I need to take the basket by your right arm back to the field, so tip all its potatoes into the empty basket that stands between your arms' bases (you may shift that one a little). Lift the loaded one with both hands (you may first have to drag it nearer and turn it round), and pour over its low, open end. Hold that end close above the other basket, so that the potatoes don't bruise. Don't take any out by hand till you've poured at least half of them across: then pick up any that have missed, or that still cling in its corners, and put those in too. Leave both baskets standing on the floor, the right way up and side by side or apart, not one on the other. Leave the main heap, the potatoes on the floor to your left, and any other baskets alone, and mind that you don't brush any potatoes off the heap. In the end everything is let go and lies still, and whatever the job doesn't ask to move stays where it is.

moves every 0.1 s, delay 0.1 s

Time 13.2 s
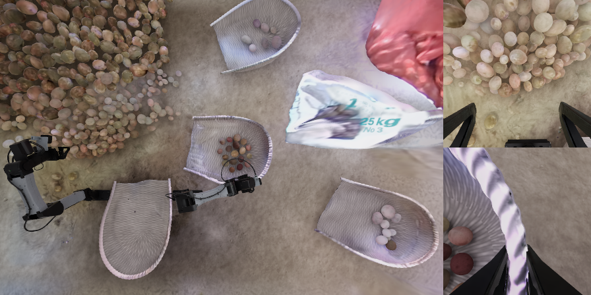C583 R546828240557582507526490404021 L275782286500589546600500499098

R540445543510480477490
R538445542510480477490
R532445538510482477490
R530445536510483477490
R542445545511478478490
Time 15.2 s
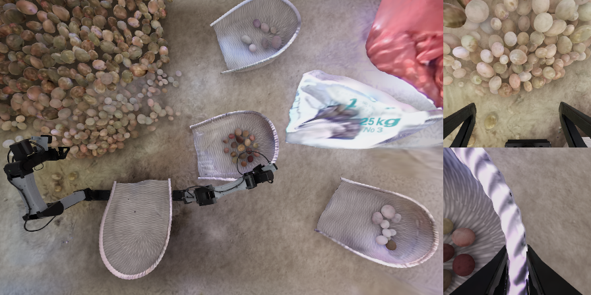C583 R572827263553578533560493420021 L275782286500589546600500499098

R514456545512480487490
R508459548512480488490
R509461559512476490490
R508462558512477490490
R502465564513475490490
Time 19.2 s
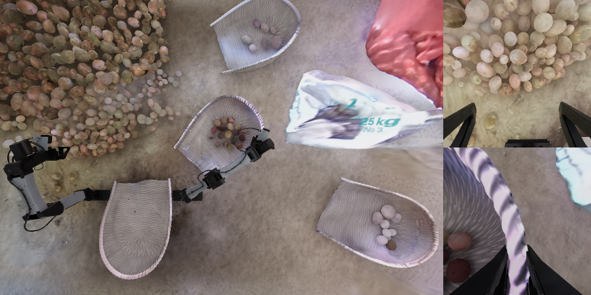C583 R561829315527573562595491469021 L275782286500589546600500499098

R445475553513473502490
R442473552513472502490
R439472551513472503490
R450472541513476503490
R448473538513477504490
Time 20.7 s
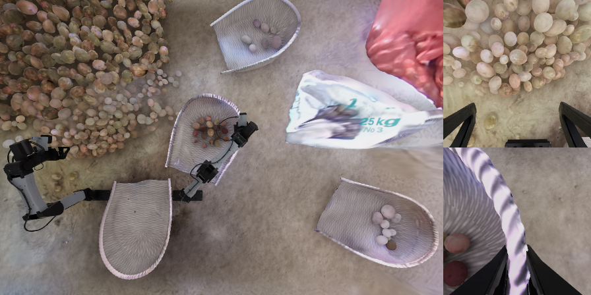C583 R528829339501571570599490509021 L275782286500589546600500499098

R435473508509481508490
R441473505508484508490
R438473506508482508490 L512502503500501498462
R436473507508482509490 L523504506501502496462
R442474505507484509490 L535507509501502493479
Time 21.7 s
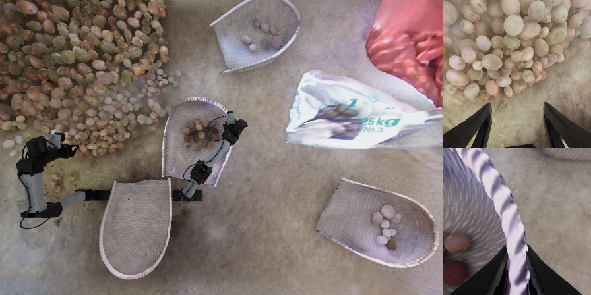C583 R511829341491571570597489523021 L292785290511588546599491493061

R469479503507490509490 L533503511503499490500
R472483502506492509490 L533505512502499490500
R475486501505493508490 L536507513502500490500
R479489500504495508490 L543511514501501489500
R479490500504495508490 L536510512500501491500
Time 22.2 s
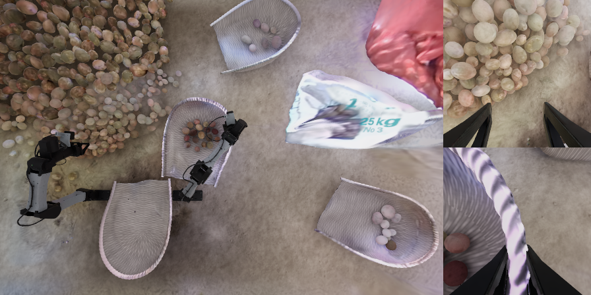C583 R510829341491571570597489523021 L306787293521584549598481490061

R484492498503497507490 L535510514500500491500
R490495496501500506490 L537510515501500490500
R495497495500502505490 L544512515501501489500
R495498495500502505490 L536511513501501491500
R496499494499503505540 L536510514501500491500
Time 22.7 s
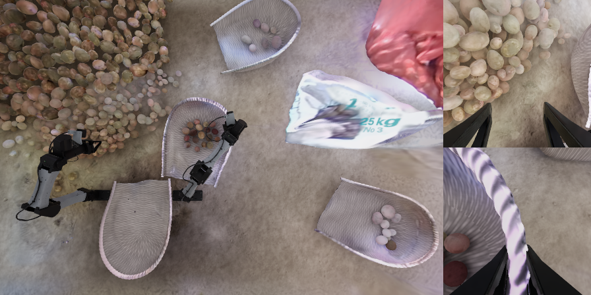C583 R510829341492570571597489522021 L321791297531582549595472487061

R498500494499504505540 L538510515502500490500
R500500494499504504533 L544511516502501489500
R505494498501504501500 L536511513501501491500
R507489499503503500500 L536510514501501491500
R508485498503503499500 L538510514501501490500
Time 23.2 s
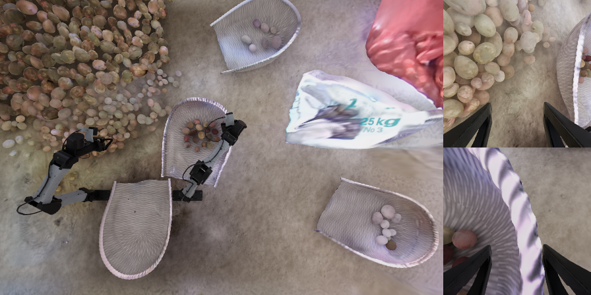C583 R508831339489573567598495522061 L334795301539577550592463484061

R509482497504503499500 L545512515501502489500
R509481498504503498500 L537512512501502491500
R510476495504504501500 L537511513501502491500
R510474492504504503500 L539510513502502490500
R511471489503505506500 L545512515502503489500
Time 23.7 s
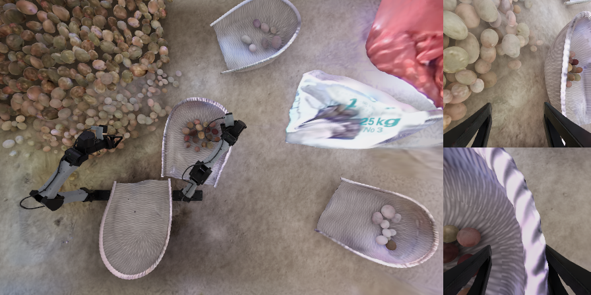C583 R507831337487574566598498522061 L348798305548573550587455482061

R514471491504505504500 L537511512501502491500
R515468486504506507500 L537512512501502491500
R514469480504506509500 L539511513502502490500
R514468474503506512500 L545512514502503489500
R513471479504506510500 L537511511501503491500
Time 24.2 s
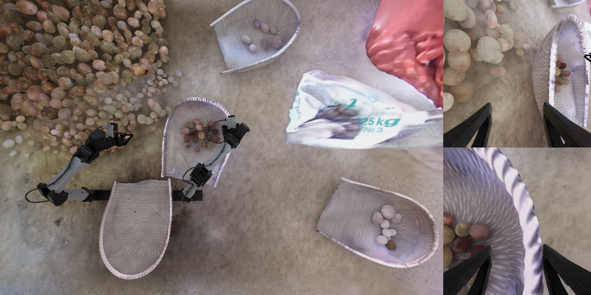C583 R509827331482574565598509518061 L362803309556567549582447478061

R512475478503505510500 L537510512502502490500
R510479475503505511500 L540506514503502489500
R511482471502505513500 L546507515504503488500
R511483477503504510500 L539505512503503490500
R512485476503505510500 L539502514503503489500
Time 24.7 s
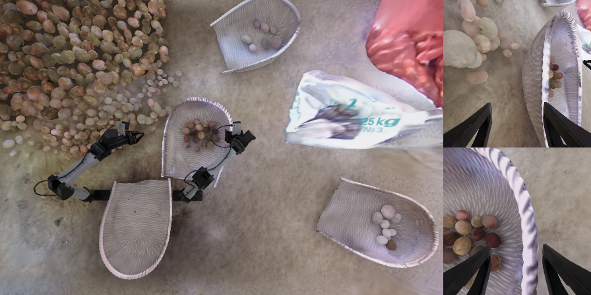C583 R512823321474572565596525511061 L375811313562562547577441476061

R511489476503504510500 L541498516504503488500
R511493473503504511500 L546498517505503487500
R510494478503503509500 L539501512504503489500
R511498480503503508500 L535503510503503490500
R509500483502502508500 L530499510503503490500
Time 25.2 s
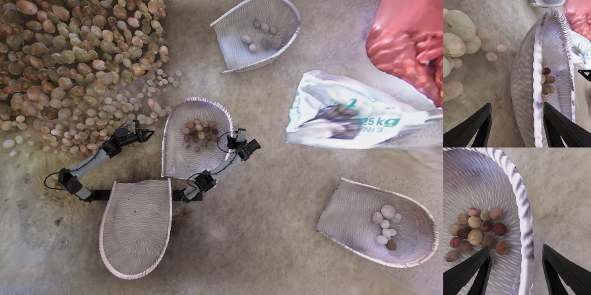C583 R515822311468568566592539505061 L389816317570555546570434473061

R509502485502502507500 L529497512504502490500
R508504488502501507500 L526497509503502492500
R510507490502502506500 L523498507503502493500
R510509491501502505500 L520498505502503494500
R509508492501502505500 L517498505502502494500
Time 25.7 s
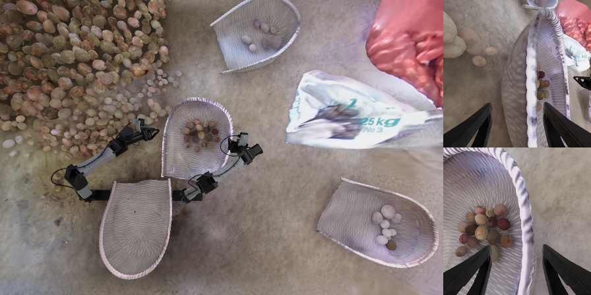C583 R515821306464565567589546504061 L397817320574549547565430471061

R509507493501501504500 L516499505502502495500
R510508493502502504500 L516500504502502495500
R510508493502502504500 L516500504502502495500
R510507494502502504500 L514500503502502496500
R508507496501501503500 L511498502501502497500
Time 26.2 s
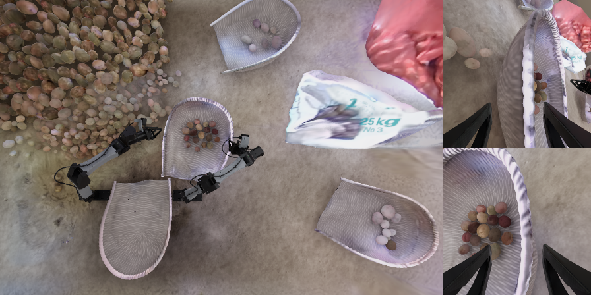C583 R516822304462564567587549503061 L400819321575547547563428470061

R508507498 L509497501501502497500
R508506499 L508497501501502497500
R508505499 L507499501501502498500
R508505499 L507499501
R508505499 L506499501
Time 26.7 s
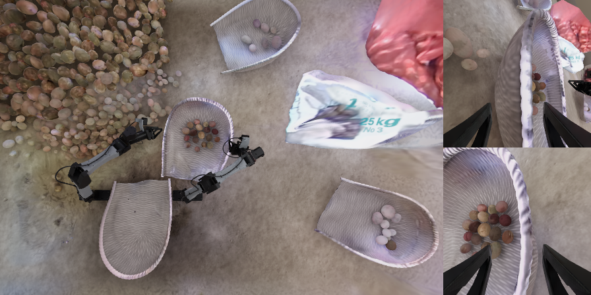C583 R516823303461563567586550503061 L401818322576545546562428469061

R506503499 L504500500
R504500500 L502499500
R502499501
R501499501
hold
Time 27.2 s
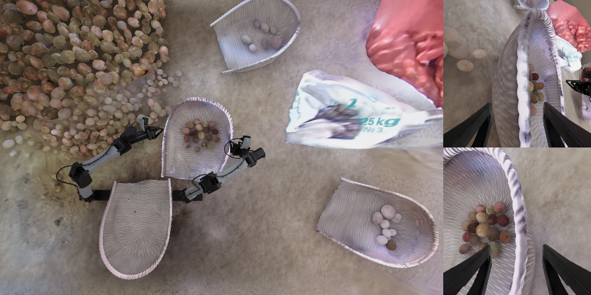C583 R518824303461563568586551503061 L402818322577544545561427468061

hold
hold
R496510509 L508502501499499500500
R492516515500498500500 L515502501
R490522518 L519503501
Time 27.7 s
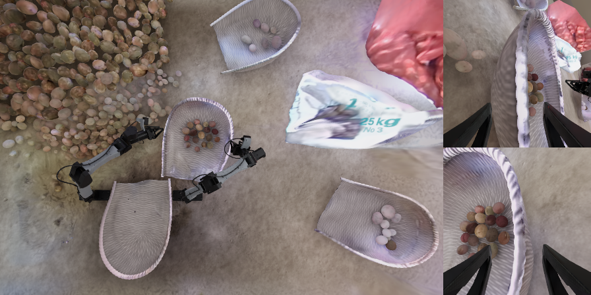C583 R519824304462562568587549504061 L403817322578543545560427468061

R489520517499498502500 L514506500497498501500
R490518515 L508509502497497502500
R492515512499499502500 L503510505497496502500
R492514510 L502510507497496502500
R492513509 L502510506497497502500
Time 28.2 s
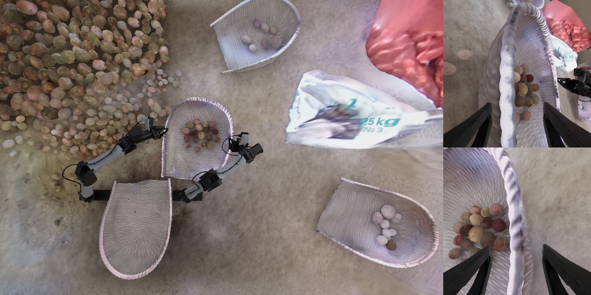C583 R516830310460562568588548507061 L410818323579542545558425468061

R491512508499500503500 L502509504497497502500
R491512507499500503500 L501508503497497502500
R492511507499500503500 L501508503498497502500
R491512507498500503500 L502508503498497502500
R492510505498500503500 L500508503498498503500
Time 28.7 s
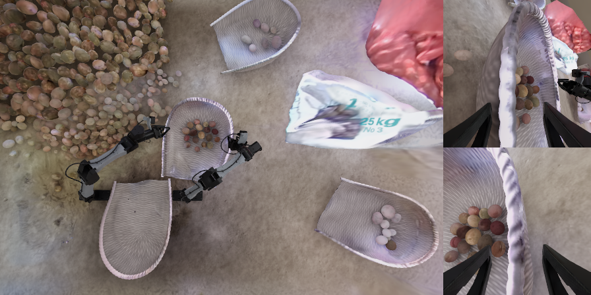C583 R515832312460562568588548509061 L412819324579542545558425469061

R493508503498500503500 L498508502498498503500
R494507501498500503500 L497507501498498503500
R495506500498501504500 L496506501498498502500
R495506501498501503500 L496505501498498502500
R495505501498501503500 L496505501499498502500
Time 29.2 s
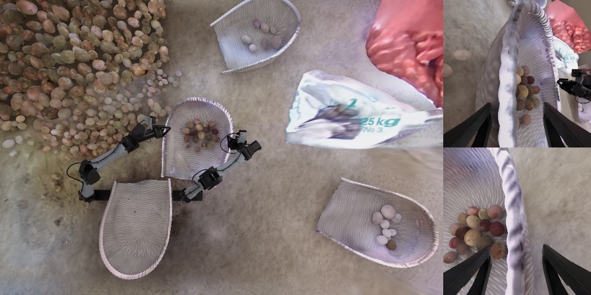C583 R514833313459562567587548509061 L413819324579543544558425469061

R495505500498500503500 L497505501499498502500
R496503500 L497504501
R498502500 L498503501
L499502500
hold
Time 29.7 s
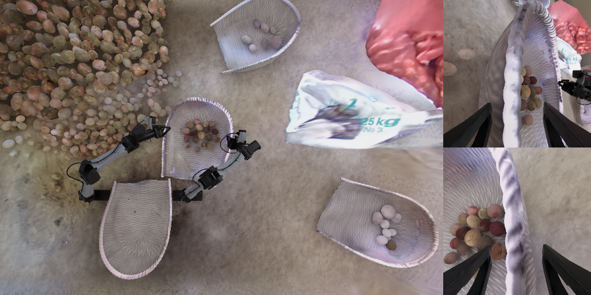C583 R513835313458562567586550508061 L412820324577544545560425471061

R500498500
R500498500
R500498501
R501498501
R501498501
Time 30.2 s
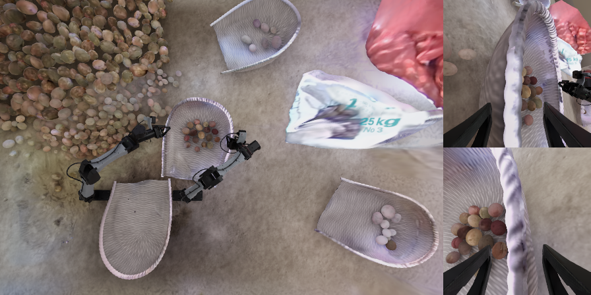C583 R513835313458562566586551508061 L412820324577545546560425471061

R501498501
R501498501
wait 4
R501499500500500499460 L500501500500500500460
R501499500500500499460 L500501500500500500460
R501500500500500499460 L500501500500500500460
R500499500500500500478 L502497499500501499477
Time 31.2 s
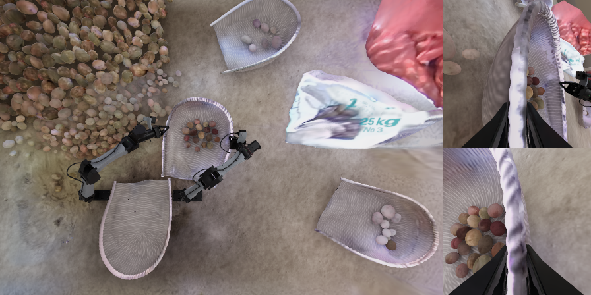C583 R513835313458562566586550507020 L411821325576546547562426472021

R499499500500500500481 L503496498500501499479
R499499500501500500481 L502497499500501499479
R499499500500500500481 L502497499500501499479
R502490503502501500490 L505488506502502499490
R504480507503503500490 L508479514503504498490
R505466509506503499490 L510465516505504498490
R505452511508503498490 L510452516508504496490
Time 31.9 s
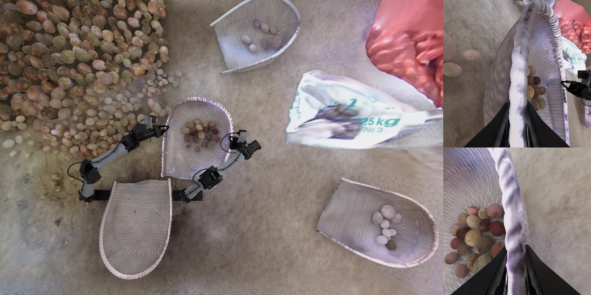C583 R514834314459563566586550506020 L412821326575548545563428472020

R504437511512502498490 L507437512510503494490
R502424511514502498490 L506422510513503492490
R500429510515502499490 L505422509513502490490
R498436509515501500490 L504428507513502490490
R498426509517501500490 L503420507515502489490
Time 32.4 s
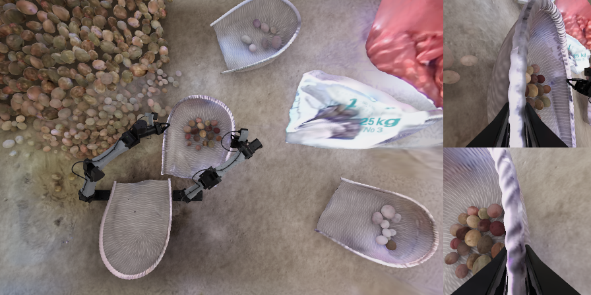C583 R515829314461564566587549504020 L414818329575551543565430470019

R499427509517501499490 L504422507515502488490
R499429510517501499490 L504425507515502488490
R498422509519502499490 L503416507517502488490
R497427508519502500490 L503420507516502489490
R497428508519502499490 L503421507516502489490
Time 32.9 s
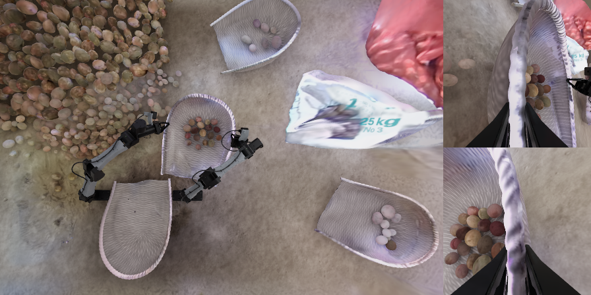C583 R516825315461564566587548504019 L414813329575550543565430469019

R498430509518501499490 L503426506516502488490
R498432508518501498490 L503430506515502488490
R498434508518501499490 L503431506515502488490
R497438507517501499490 L502433505514501488490
R496441508517501499490 L503436504514501488490
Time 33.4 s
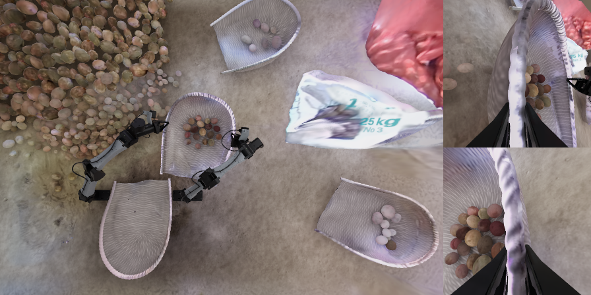C583 R516821315462563568588548505019 L414810330575549544564431467019

R496447507515500500490 L503443503512501489490
R495459506513500501490 L502450501509501490490
R494473505510499503490 L501459498506500492490
R493488504507498505490 L500470497503500494490
R494499503504498505490 L500480496501500495490
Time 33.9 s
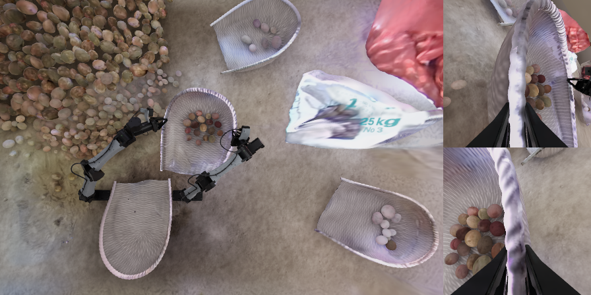C583 R516806317467557575590542508019 L414799332579539548560432458019

R495505503502498505490 L502488497499500496490
R496507502501498505490 L502492497498499496490
R496508501500498505490 L502493498498499496490
R488505503501498504490 L491490499499499498490
R480502506501498503490 L480487500500498500490
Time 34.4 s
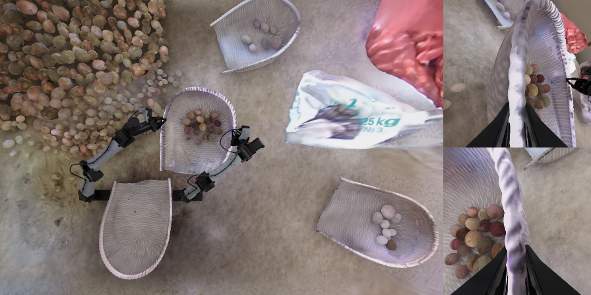C583 R516805317466554577590543509019 L414797332579538548560432457019

R469497508501497502490 L467483501501497500490
R461486512502497501490 L459477503502497499490
R464479513504498499490 L463474504504498498490
R464475512505499499490 L463472506505499497490
R465478511504499498490 L464475505506499497490
